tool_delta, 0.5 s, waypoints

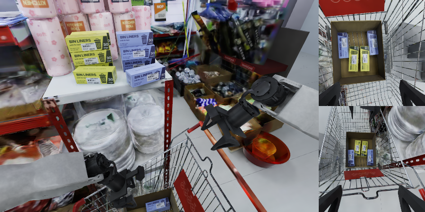R 160 383 355, -58 81 1, -19 -15 97, 74. L -106 636 292, 49 87 -3, 17 -13 -98, 76. Base. Head 0 36. Camera 271, 0 58 81, 100 1 0

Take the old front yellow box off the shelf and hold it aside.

R500500500500500500499 L500500500500500500501 B524504486
